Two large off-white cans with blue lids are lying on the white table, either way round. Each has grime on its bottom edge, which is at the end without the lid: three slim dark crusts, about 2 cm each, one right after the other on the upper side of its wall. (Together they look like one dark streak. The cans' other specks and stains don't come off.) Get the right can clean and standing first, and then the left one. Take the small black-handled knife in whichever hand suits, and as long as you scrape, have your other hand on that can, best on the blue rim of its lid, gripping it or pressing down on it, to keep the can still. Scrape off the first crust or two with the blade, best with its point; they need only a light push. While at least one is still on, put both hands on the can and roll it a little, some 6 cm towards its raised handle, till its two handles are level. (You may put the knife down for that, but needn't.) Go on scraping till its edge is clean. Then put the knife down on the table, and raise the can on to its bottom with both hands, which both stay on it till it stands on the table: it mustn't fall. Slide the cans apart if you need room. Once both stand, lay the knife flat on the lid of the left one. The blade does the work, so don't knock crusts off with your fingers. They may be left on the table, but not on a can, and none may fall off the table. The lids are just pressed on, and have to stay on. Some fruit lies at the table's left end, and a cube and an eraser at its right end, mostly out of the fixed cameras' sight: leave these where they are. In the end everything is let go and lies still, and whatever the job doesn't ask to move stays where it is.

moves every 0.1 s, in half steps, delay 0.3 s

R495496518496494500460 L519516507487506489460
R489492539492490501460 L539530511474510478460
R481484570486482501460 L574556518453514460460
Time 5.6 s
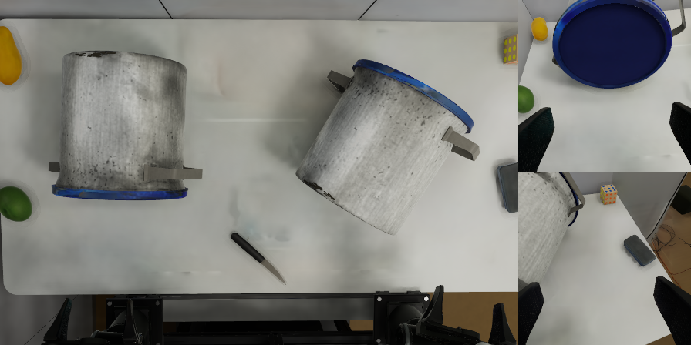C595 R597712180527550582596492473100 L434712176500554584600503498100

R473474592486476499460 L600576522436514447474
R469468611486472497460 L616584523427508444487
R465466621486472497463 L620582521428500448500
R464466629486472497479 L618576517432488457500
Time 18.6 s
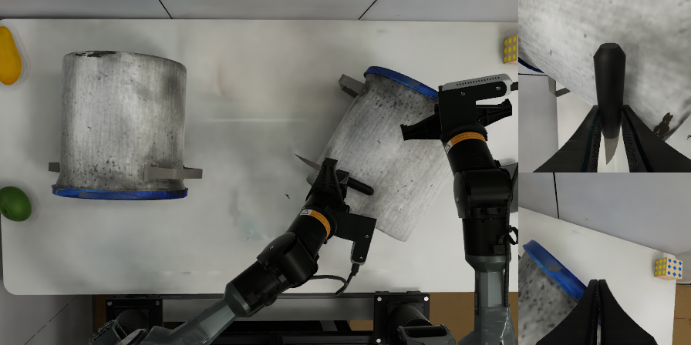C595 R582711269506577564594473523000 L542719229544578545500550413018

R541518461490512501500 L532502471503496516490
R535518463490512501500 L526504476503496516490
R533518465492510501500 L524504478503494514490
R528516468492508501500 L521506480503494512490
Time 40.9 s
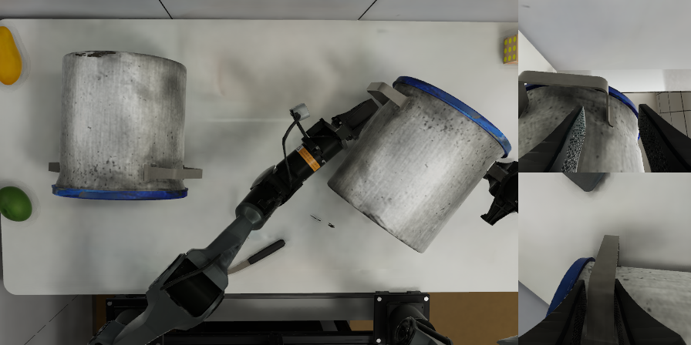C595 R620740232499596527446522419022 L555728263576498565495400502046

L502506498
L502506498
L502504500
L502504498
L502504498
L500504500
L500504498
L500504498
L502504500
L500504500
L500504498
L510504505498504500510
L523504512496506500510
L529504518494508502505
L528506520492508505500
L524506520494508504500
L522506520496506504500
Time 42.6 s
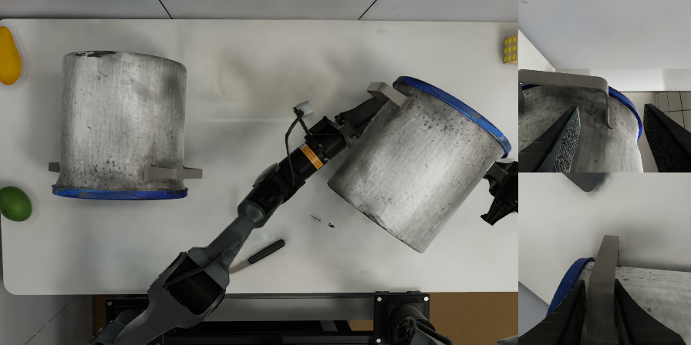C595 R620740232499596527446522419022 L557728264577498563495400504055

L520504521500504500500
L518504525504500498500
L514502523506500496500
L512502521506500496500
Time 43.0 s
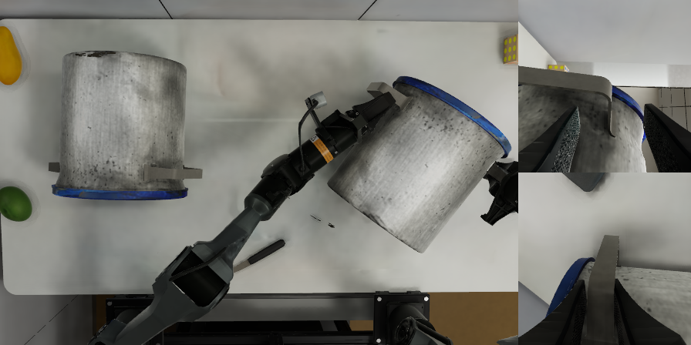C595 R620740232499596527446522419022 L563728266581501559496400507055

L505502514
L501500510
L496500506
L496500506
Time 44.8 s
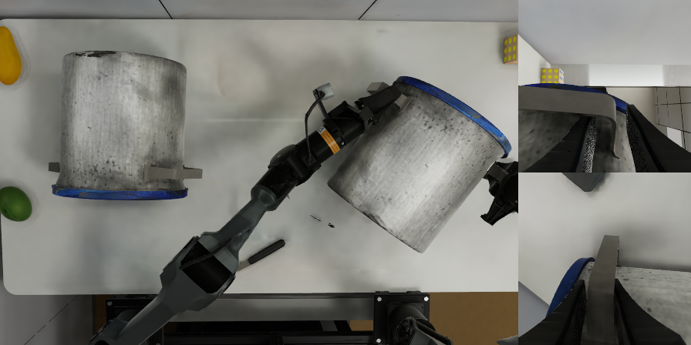C595 R620740232499596527445522419022 L566728270581497559494400504025

R502472500498514496490 L494450502
R504460502500512496490 L496442500
R505446508500506496490 L496442500500500496500
R507432509502502496490 L496426500501500492500
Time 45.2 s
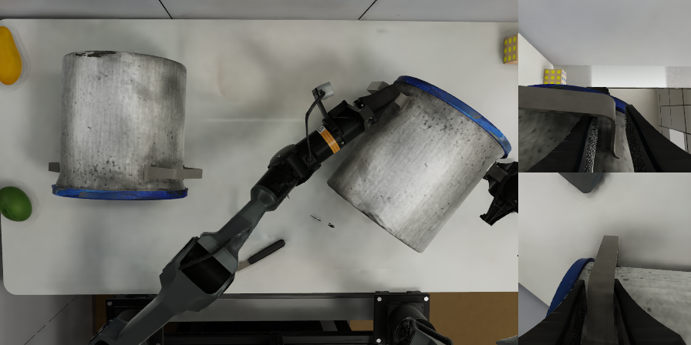C595 R620740232500597525444521420022 L566728270580499560495400505024

R509416517505496492490 L496408502503500488500
R512404525509494487490 L494388504507498481500
R515394535519490480490 L491364511510496477500
R517388541524490476490 L489346515514494473500
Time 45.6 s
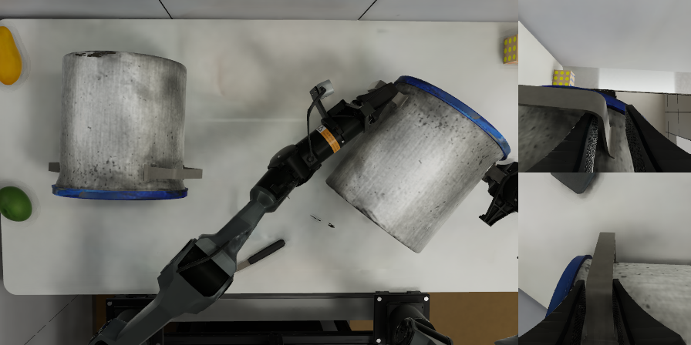C595 R619737231500598521442517421022 L565730271579507561500401511024

R518390547528490476490 L487334519516494473500
R518388551530490474490 L488326521518492475500
R518390551532492473490 L486322521520494476500
R516392553534492475490 L484320521522494476500
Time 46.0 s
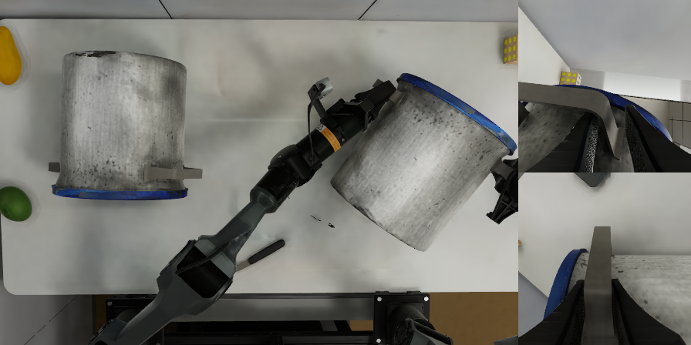C595 R619729234504597522446521418022 L564731272577511562501401517024

R516396549536492475490 L483320519524496478500
R518398549540492475490 L483320517526496478500
R517404543538494477490 L485324513526498476500
R519408537534496479490 L487326507528498476500
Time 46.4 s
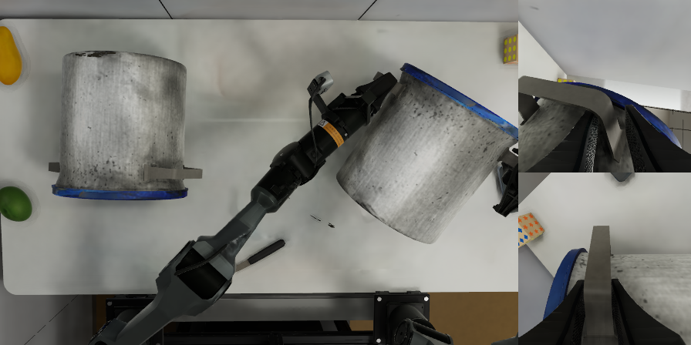C595 R619722240510595529452530417022 L563727275575514565501402519024

R520416528531498484490 L490336503526500476500
R520424523527498486490 L492342499528500476500
R520424521525498486490 L494344496528502476500
R520426519525500486490 L494344496528502476500
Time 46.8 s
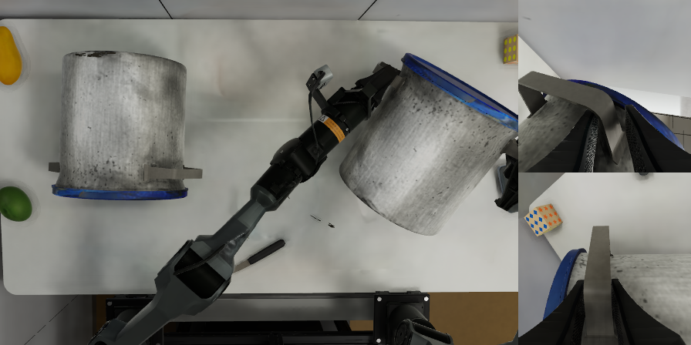C595 R619718244514592536457538418022 L562723278573514567501402519024

R520426519525500486490 L494346496526502476500
R520426519525500486490 L492346497526502476500
R520434519521500488490 L494358496524502478500
R517452515515500491490 L494384496521502480500
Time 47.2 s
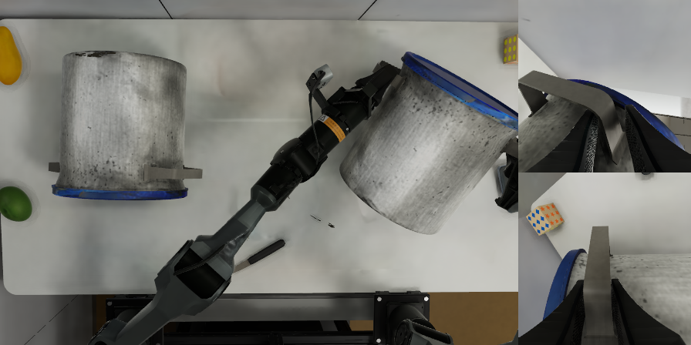C595 R619718244514592537457539419022 L562722278573514567501402519024

R513476509508500493490 L498424494515502487500
R506498502 L500466496508502493500
R502508498 L502496498
R500512496 L502506498
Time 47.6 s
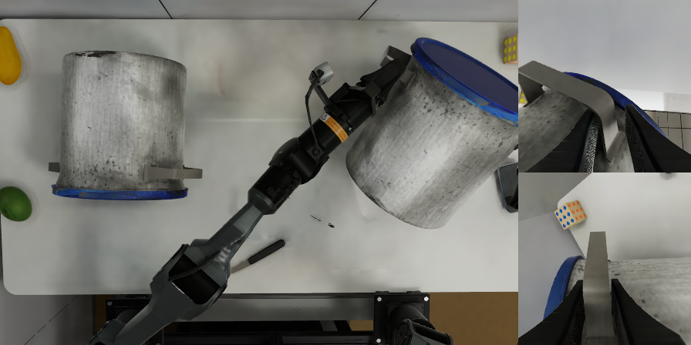C595 R621709247518586547459550424022 L561706278573502568493401510024

R498510496 L502506500
R498510496 L502506500
R498510496 L502506500
R498510496 L502506500
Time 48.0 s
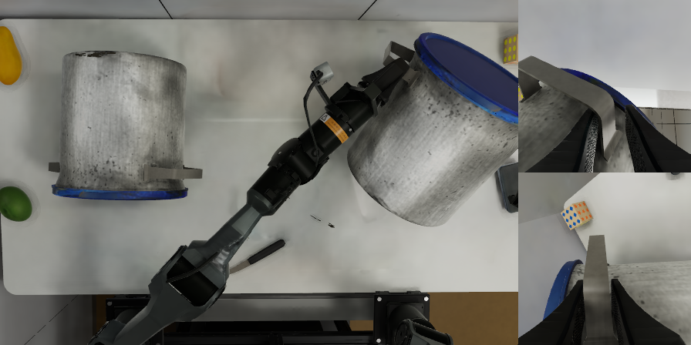C595 R621708247520586548459551425022 L561703278574499568491401508024

R498510496 L502506500
R498508498 L500506500
R498506498 L502504500
R498504498
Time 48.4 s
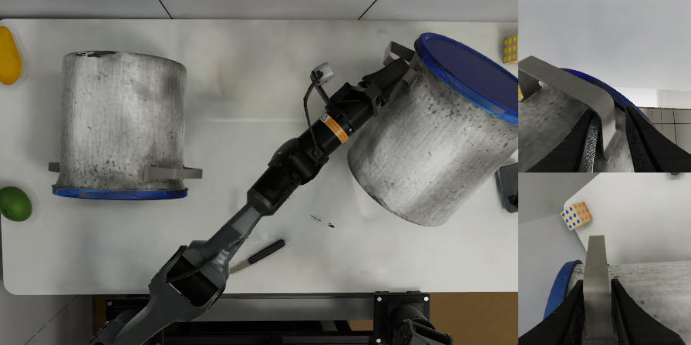C595 R621708247520586548459551425022 L561703278574499568491401508024

hold
hold
hold
R498502502502498498490 L500502500
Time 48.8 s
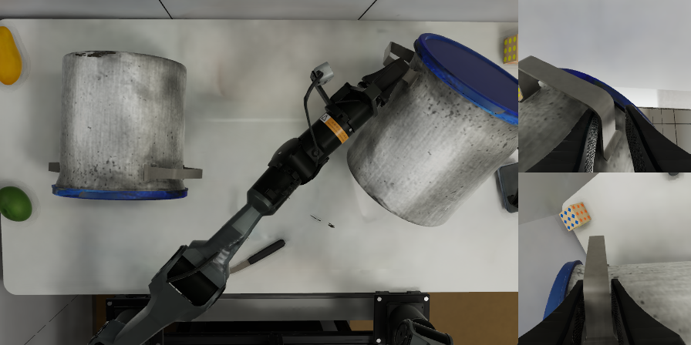C595 R621708247520586547458550424022 L562704278574499568491401508024

R498502504506500498490 L498502502500500498500
R499500508510498495490 L498502504
R497494512515496493490 L496498506
R497486518521496490490 L494494506502498498500
R498480522525494488490 L491490509
R498478526531494486490 L489488511504498500500
R496476530537492483490 L489490513504498502500
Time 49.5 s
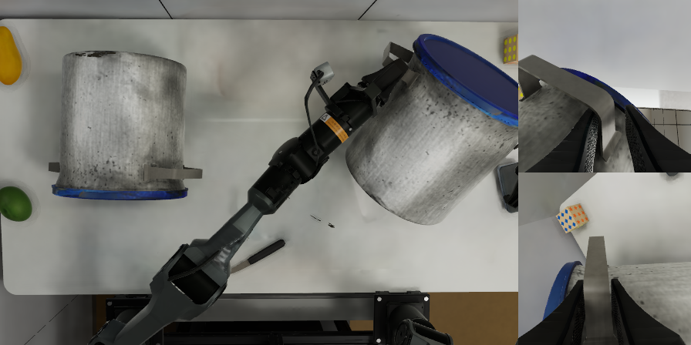C595 R622712247520586548458552425022 L562706278574500567492401509024

R497476532543492481490 L489494513
R499476532546490478490 L489500511502498502500
R499478532550488474490 L489508509502498502500
R500476530554488472490 L489512507502500504500
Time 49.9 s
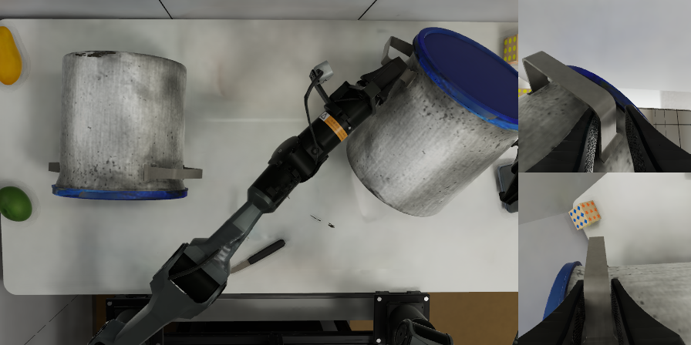C595 R622713249524578557462562431022 L561707279574500568493401508024

R496480522544488474490 L488518501502502502494
R493490515534490479490 L486532497498502502494
R488494499527492484490 L483538487496504502500
R485498489523492486490 L480542481492504505500
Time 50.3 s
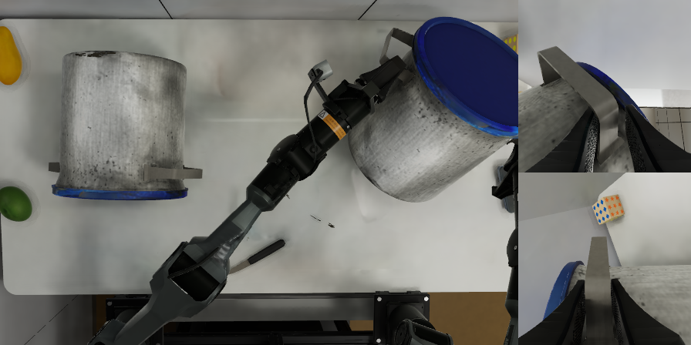C595 R622714251528563573469578445022 L561707279574499567495400505023

R480498481523492484490 L478546474491504507500
R478500476523492484490 L474550470489504507500
R473502468521492484490 L471552464489504509507
R471504464519494484490 L469556462489502509500
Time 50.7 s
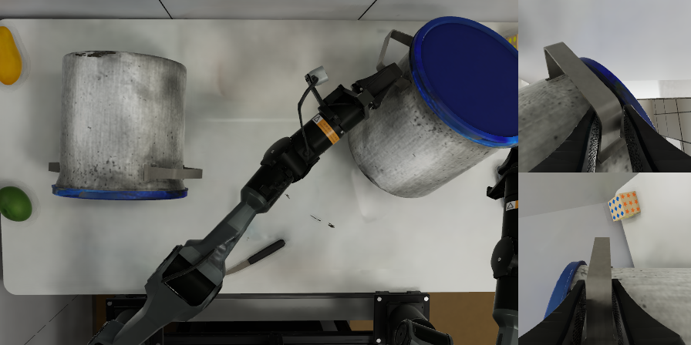C595 R621714249530551580475585455022 L559706276577496564494400501021

R469506458515494487490 L469560460489500511500
R468512454511494487490 L469562458489500511500
R468518450507494489490 L470566456489500511500
R470524448503494492490 L472570456487500511500
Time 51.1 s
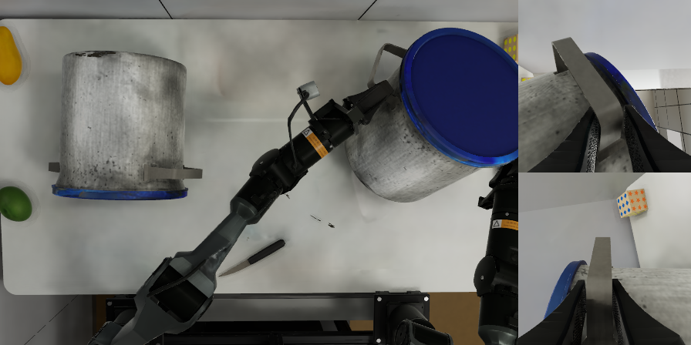C595 R617714243531541586480591464022 L556708269579496561495400500022

R474532450501494492490 L475576458487498511500
R476538452498496494490 L475580460487498511500
R476544456496496494490 L477586464485498513500
R479548460492496495490 L480590470485496513500
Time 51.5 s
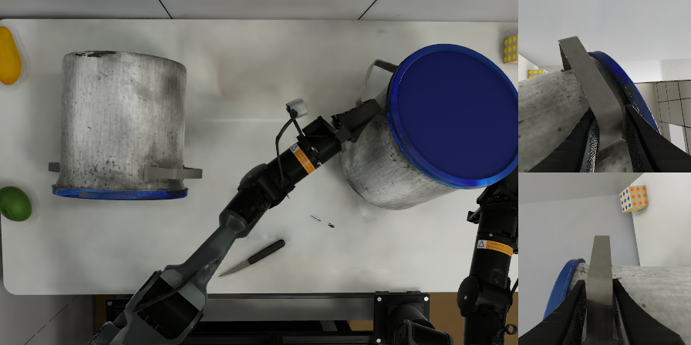C595 R613715235531535589485594469022 L552709261580496559497400498022

R486546469492498497490 L484588479483496513500
R488550473490498499490 L485590483481496514500
R488554475488498499490 L487594485479496514500
R488556475488498501490 L487596485479496516500
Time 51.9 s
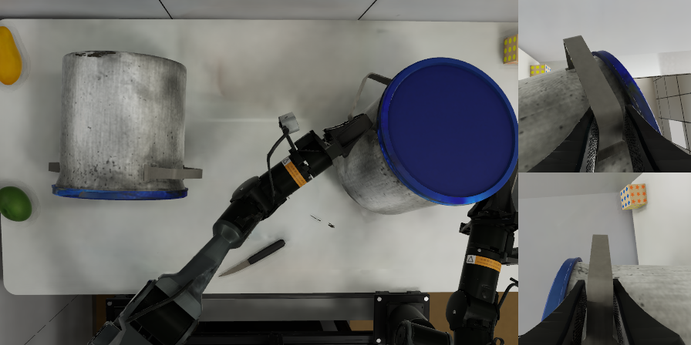C595 R610716230530531590488595472022 L549711256581494559497400495022

R488558475486498501490 L487598487479496516500
R488562477484498501490 L489602489477496516500
R488562479484498501490 L489600491477496516500
R490562481482498503490 L492602495477496516500
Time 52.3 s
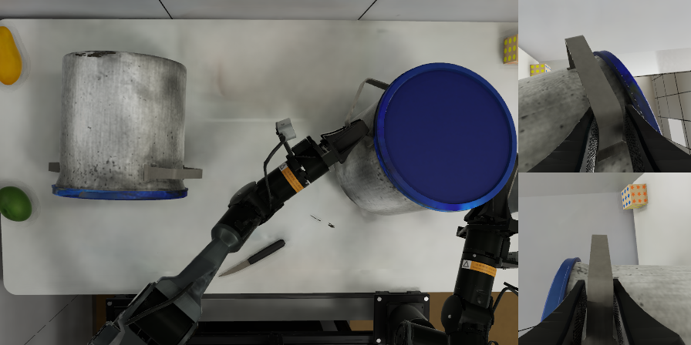C595 R609717228530528591490596474022 L548711253581493559496400494022

R491562483482498503490 L492602497475496516500
R493562485480498504490 L492602497475496516500
R493562485480498504490 L492602499475496518500
R493558487480498504518 L494598500475498518517
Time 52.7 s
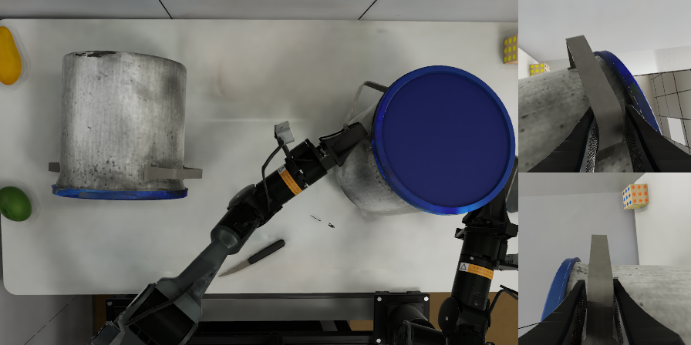C595 R609717227531527591491596475022 L547712252580492559496400492022

R493556489480498504518 L494594500475498516517
R493556489480500506515 L496598500473498518510
R495540492489500507500 L496600498473498518500
R498530496492500507500 L498594498475498516500
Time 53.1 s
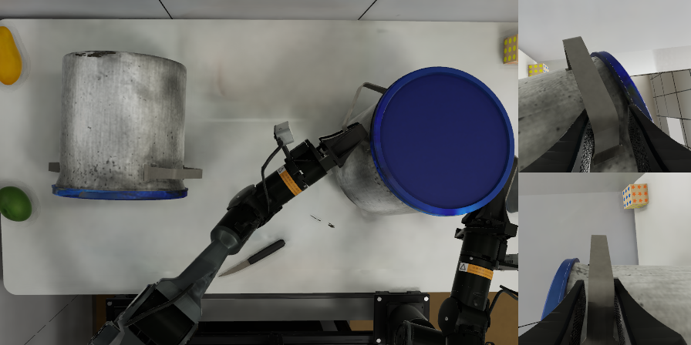C595 R608718226530528591492596473030 L547711252580491559495400492033

R498526498494502506500 L501586492479500514500
R500526498494502506500 L503582492479500512500
R502522496496504506500 L505574490481500512500
R500514496 L505560490487500511500
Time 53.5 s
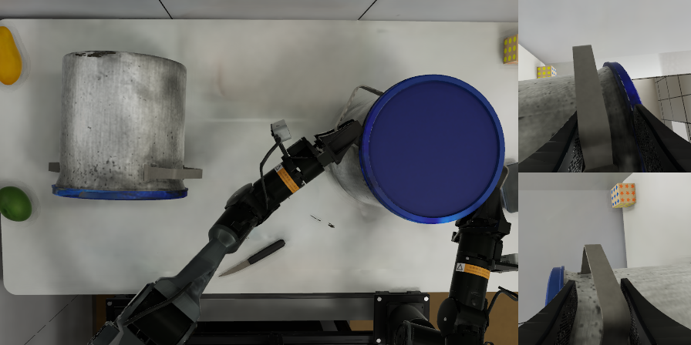C595 R608721225529532590493595468038 L546714254580495560498400495039

L507540489493502509500
L509528489497502508500
L507528489497502508500
L507528489497502508500
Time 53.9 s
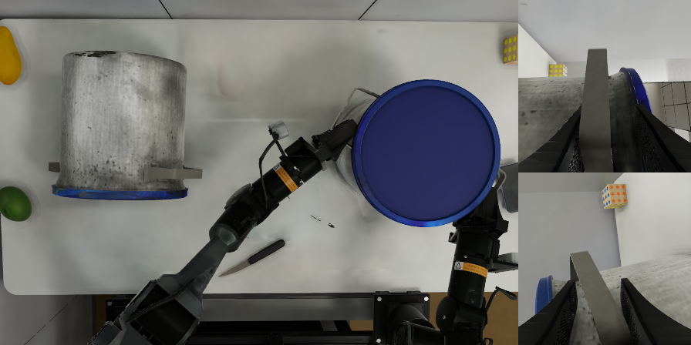C595 R608725225529535589490593466038 L545720254579500562499400502039

L507526489497502508500
L505526492497502508500
L505524492496502506500
L505522492498504506500
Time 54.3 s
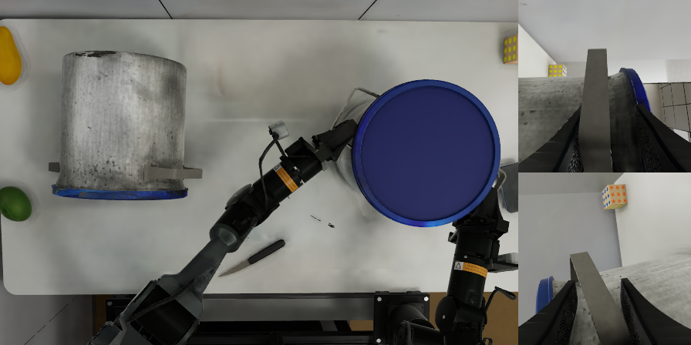C595 R608725225530535589489594467038 L545720254579500562499400502039

L505522492498504506500
L505520492498502506500
R515496487502506498500 L486516495496500506500
R530492474504512498500 L466512499496496506500
R541488461504516494500 L436496507496490506500
R548484450503520490500 L411472519500484506500
R532472451489506465500 L378474500506482528500
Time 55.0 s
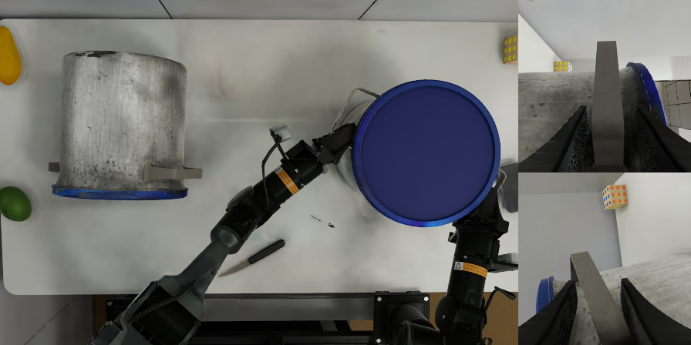C595 R608724224530535589489594467038 L546723251580504560503400503039

R519458456476492444500 L354476479512482549500
R497452460462478427462 L358496451515490569500
R481450463456472421462 L372518432516500581500
R458450471456462419476 L397538420515512583500
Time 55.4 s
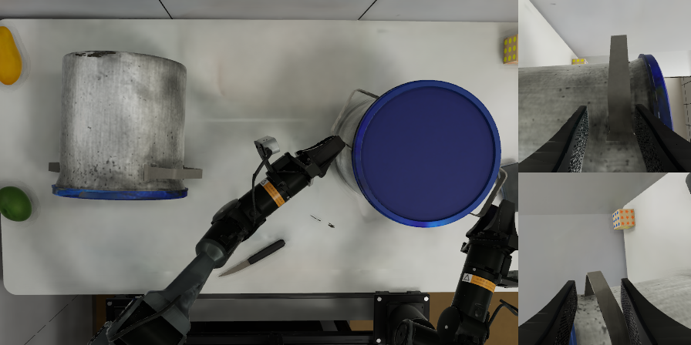C595 R615719218540529587499595469039 L536724245578515561516401503040

R444450478458456421500 L419550410513520583500
R425454488462448425500 L436558407508530580500
R413458493466442426500 L445562408506536578500
R402466498472434430500 L451564410502540572500
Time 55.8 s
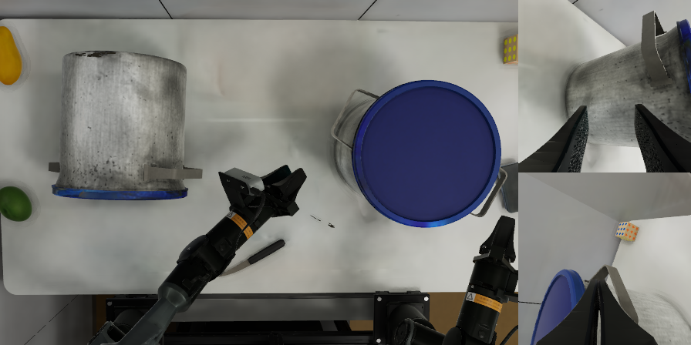C595 R611709214537528589543579457000 L520730230568545558560420492040

R394470500475430434500 L455564411502546570500
R382476505479426439500 L461564413497552566500
R372482508482422445500 L465562412493554563500
R360492511484418449500 L471560416485554559500
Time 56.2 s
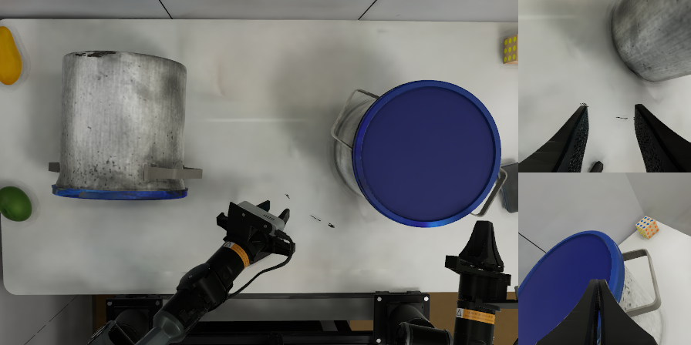C595 R595700215517530594583547470000 L513743210553573543585457469040

R351498514484416451500 L476560422481554560500
R340502513488416453500 L483554435476550556500
R335504513492416454500 L487548443472546554500
R332506511495422456500 L493536458472534546500
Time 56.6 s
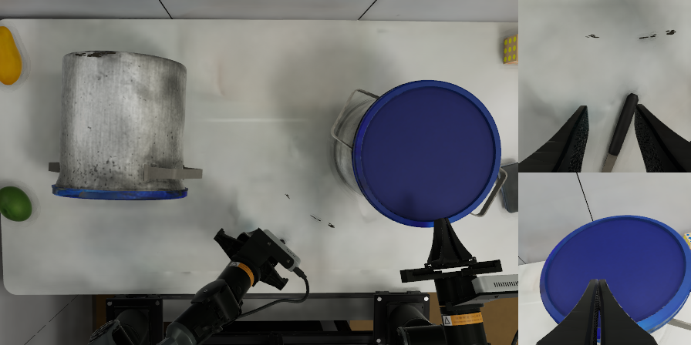C595 R573694217485535592598517510000 L508755193532592523577489437040

R332508511497424458500 L496526470473526540500
R334510509501428462500 L497528486478510528500
R336512507505430461500 L500534500483498517500
R334516503507432465500 L500532506489488509500
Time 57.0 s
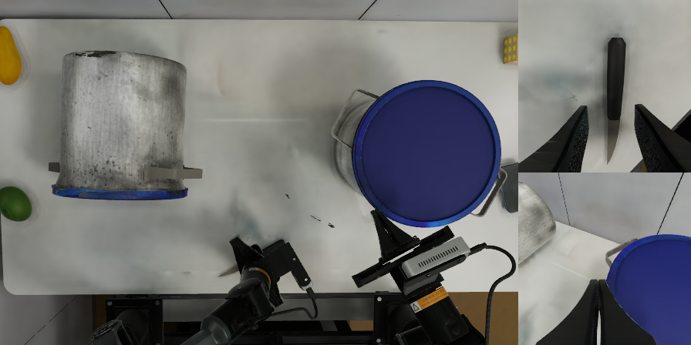C595 R545692221454544577584494553000 L505763182504600505554502416040

R336514503509434467500 L503528510492486505500
R338516501514436471500 L505514512494484500500
R337518499516438473500 L507504513496484498500
R339520495520438476500 L507498513498484496500
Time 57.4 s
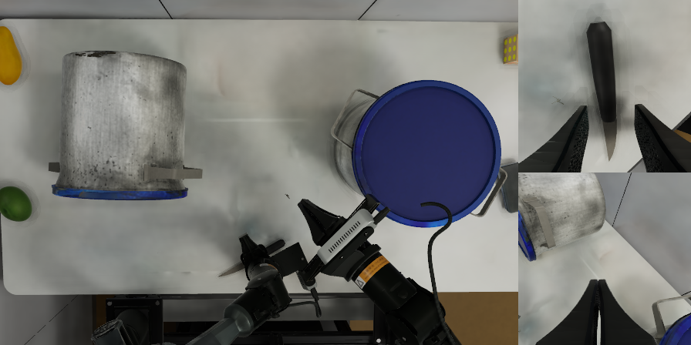C595 R516693224437552558555476580000 L504769179491600498546502411040

R339520493522440478500 L507496513498484494500
R341520490529440482500 L507496513498484494500
R341522488531440484500 L507496511498484494500
R347520488535442487500 L507496511498486496500
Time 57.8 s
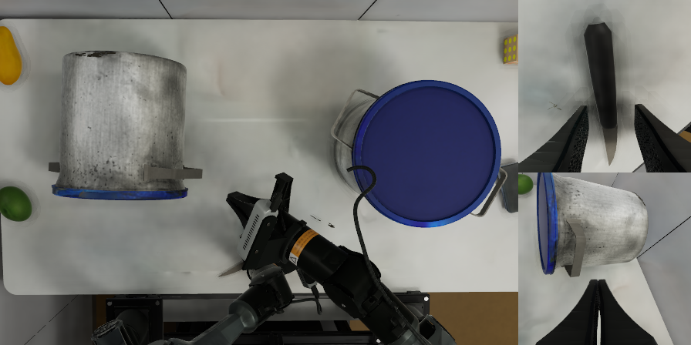C595 R488695225427555541521460589000 L504771179489599497546502411040

R350520486535444491500 L503496510500488496500
R369516486536452495500 L503498508500492498500
R382516485534458499500
R409514485530466500500
